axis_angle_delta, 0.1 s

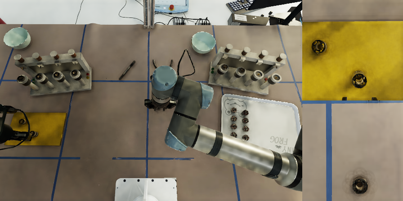R 430 -63 51, 0 0 -100, -2 -100 0, 39. L 289 531 69, 0 1 -100, -1 -100 -1, 39. Camera 186 -21 802, 35 0 -93, 0 -100 0

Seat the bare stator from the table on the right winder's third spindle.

right position: 1.9 0.1 -2.2; rotation: 0.87 -0.40 0.29 0.1; gripper: 3.9
left position: 0.0 0.0 0.0; rotation: 0.72 0.58 -0.37 0.1; gripper: 4.0
